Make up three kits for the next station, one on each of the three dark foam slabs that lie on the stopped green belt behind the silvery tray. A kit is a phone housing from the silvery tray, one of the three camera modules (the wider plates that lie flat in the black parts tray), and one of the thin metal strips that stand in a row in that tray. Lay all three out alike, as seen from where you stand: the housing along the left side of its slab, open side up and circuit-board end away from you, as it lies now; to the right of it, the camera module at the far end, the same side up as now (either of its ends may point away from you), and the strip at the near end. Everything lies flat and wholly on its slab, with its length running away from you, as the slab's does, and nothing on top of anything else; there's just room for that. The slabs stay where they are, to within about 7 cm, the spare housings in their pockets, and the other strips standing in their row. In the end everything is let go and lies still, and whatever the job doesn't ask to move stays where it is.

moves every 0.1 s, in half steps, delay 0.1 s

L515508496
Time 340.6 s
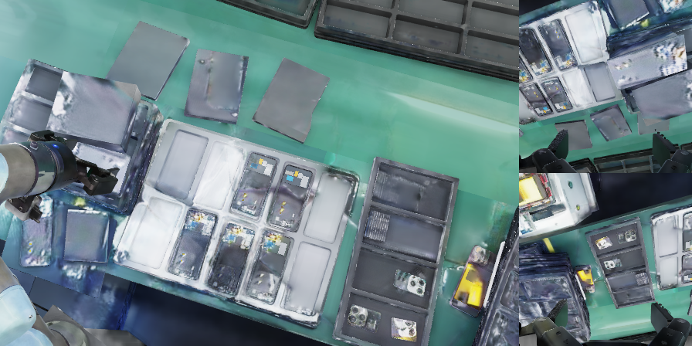C574 R563741231527588538417501556087 L430746326525590536419499558087

L531516490
L561532483500504500462
L580542478500508500462
L608556470498516501463
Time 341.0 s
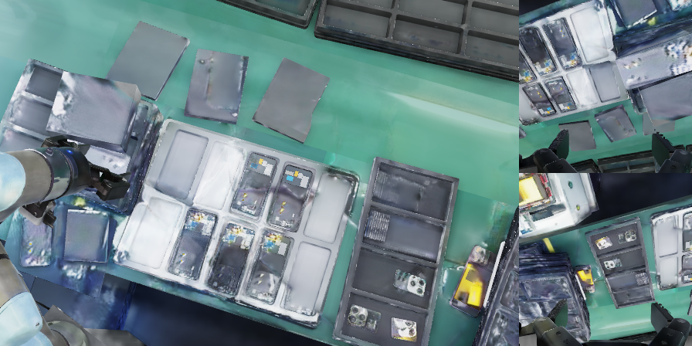C574 R563741231527588538417501556087 L437749324525590535420499560078

L622564466497520503480
L634570461497526503500
L637572459497528503500
L639574457497532503500
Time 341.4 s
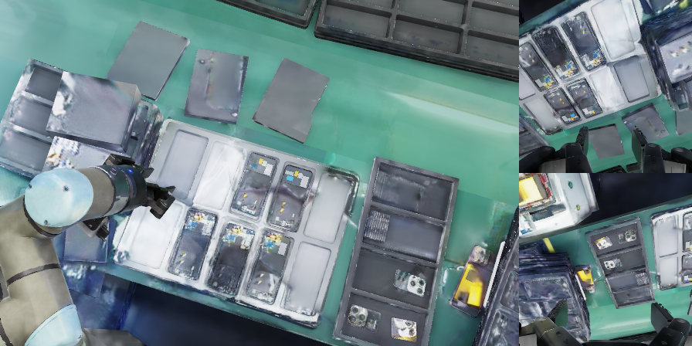C574 R563741231527588538417501556087 L462762317529591530430500571049

L639574457497536505500
L637574459497538505500
L637572459497540505500
L639572460495540504500
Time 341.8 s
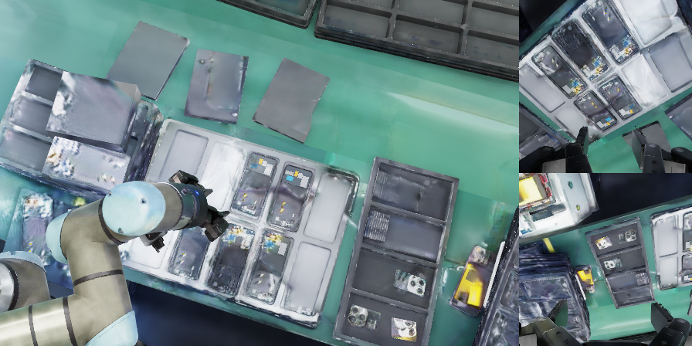C574 R563741231527588538417501556087 L487776309532592520448499585049

L640572459497542505500
L640572459497542505500
L639570457499542506500
L637570459498542504500
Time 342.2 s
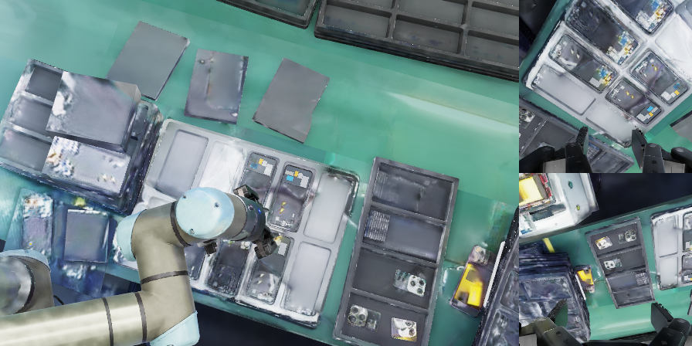C574 R563741231527588538417501556087 L509788303533594511469500595049

L637572459499542506500
L637572459499542506500
L639572457499540506500
L639572457499538506500
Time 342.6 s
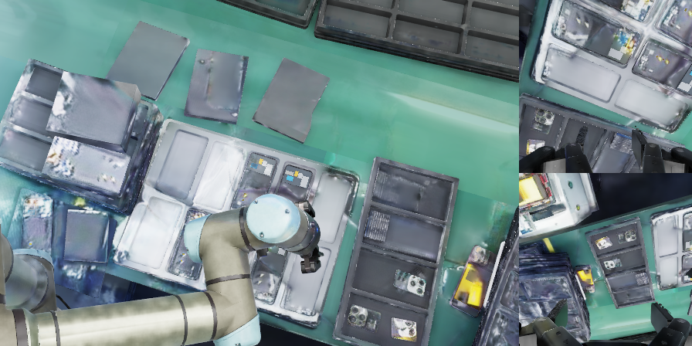C574 R563741231527588538417501556087 L536802294531595501498499600049

L637574459499538506500
L637574459499536506500
L637574459501534504500
L634576458501530504500
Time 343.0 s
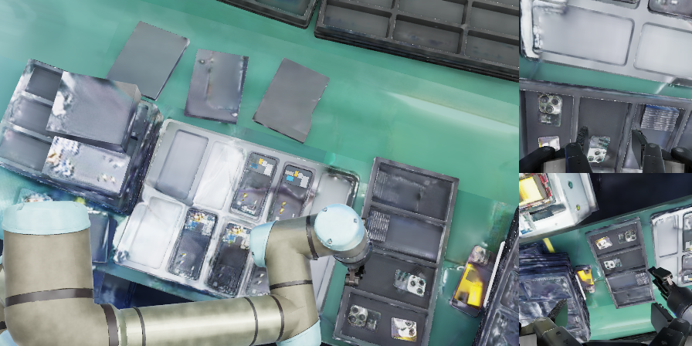C574 R563741231527588538417501556087 L561815287527596494520500598049

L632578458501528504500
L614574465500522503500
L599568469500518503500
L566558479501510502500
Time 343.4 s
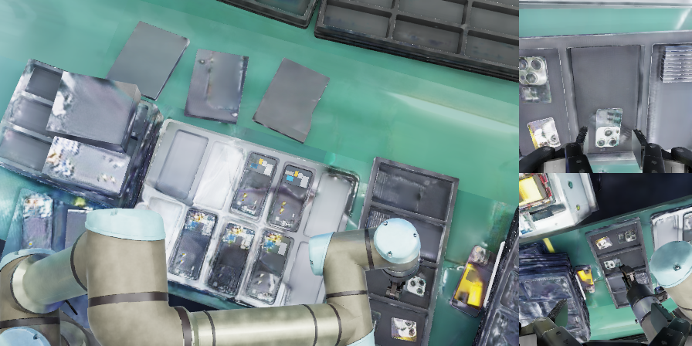C574 R563741231527588538417501556087 L583828281525597491535500594049

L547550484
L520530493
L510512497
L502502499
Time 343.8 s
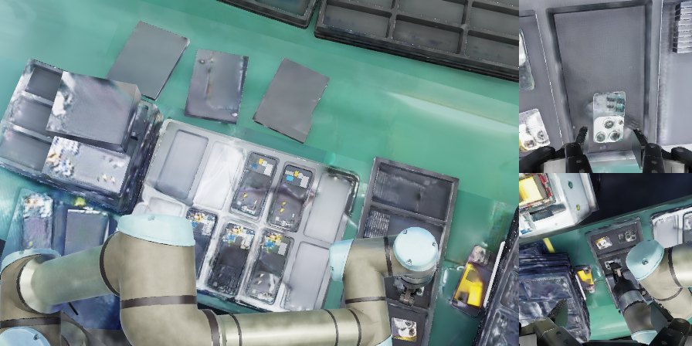C574 R563741231527588538417501556087 L588835279524597491537500593049

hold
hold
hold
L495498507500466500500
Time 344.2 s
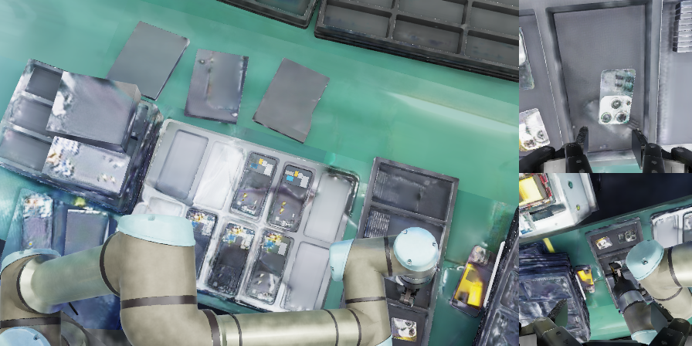C574 R563741231527588538417501556087 L588835279524597491537500593049

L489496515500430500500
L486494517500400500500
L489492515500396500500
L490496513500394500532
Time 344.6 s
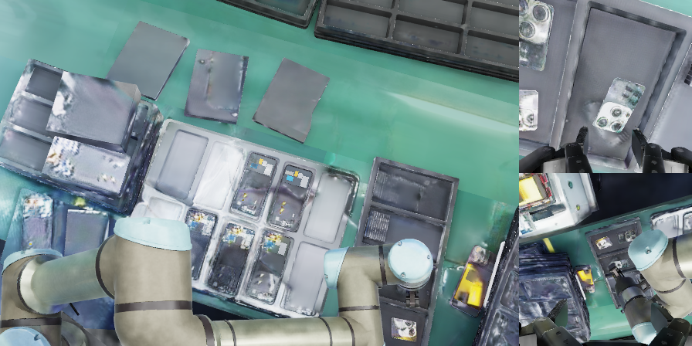C574 R563741231527588538417501556087 L587835281525597504486500599049

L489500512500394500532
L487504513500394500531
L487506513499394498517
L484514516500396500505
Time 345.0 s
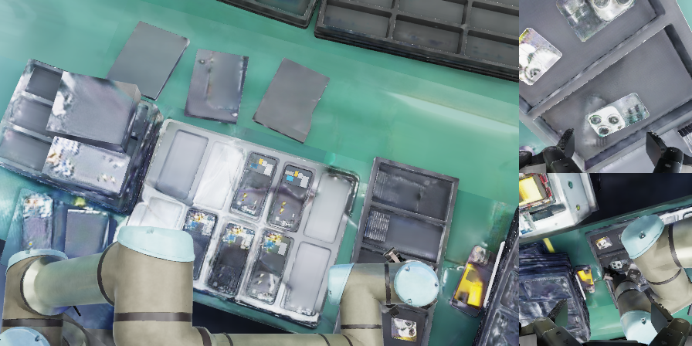C574 R563741231527588538417501556087 L584835284517597518427500568081

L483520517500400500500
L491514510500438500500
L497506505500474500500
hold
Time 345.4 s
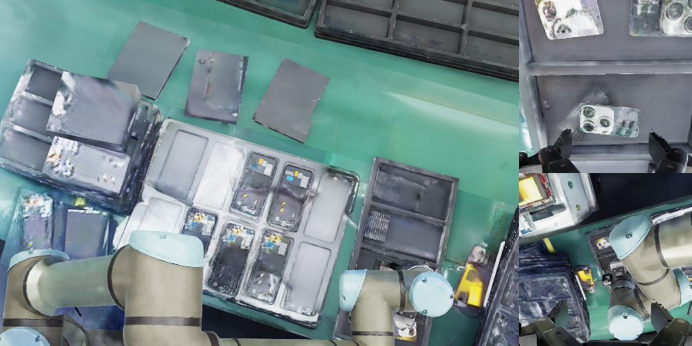C574 R563741231527588538417501556087 L582838286508597524405500531081

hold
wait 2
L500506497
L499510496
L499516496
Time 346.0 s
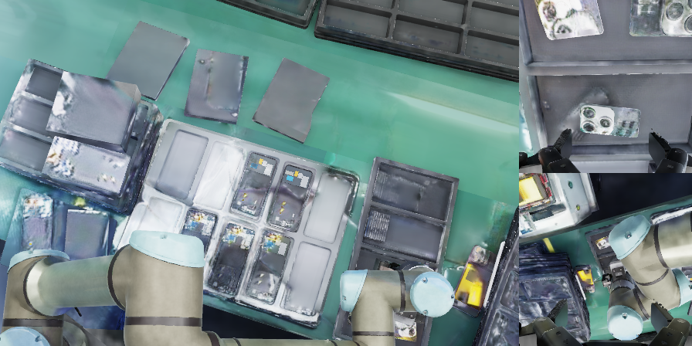C574 R563741231527588538417501556087 L582838286507597524405500531081

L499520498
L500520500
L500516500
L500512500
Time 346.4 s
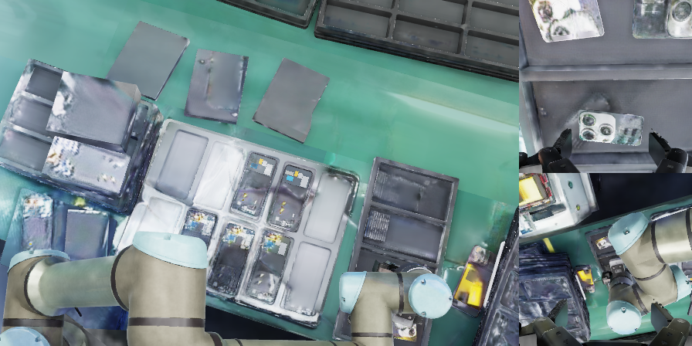C574 R563741231527588538417501556087 L582841286507597524405500531081

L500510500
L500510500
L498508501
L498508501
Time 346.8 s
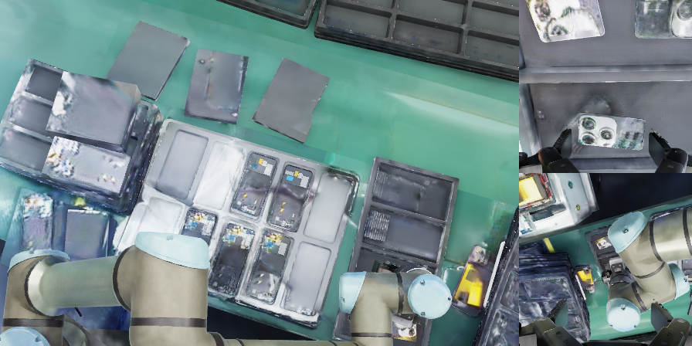C574 R563741231527588538417501556087 L582843286507597524405500531081

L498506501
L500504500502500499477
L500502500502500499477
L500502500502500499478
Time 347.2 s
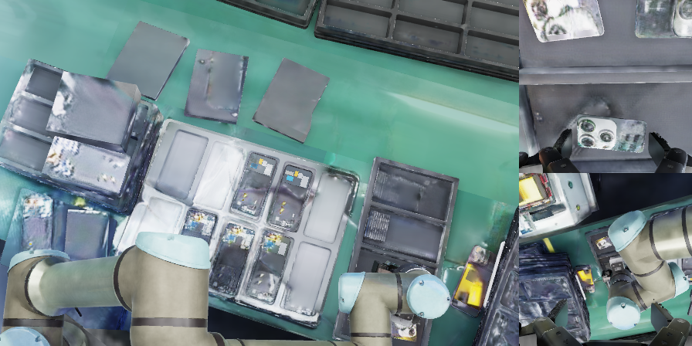C574 R563741231527588538417501556087 L582844286508597525405500531070

L500500500500500500488
L498500501500500500488
L500498500500500500488
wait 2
L500480500
L500460500
L491432520500506500490
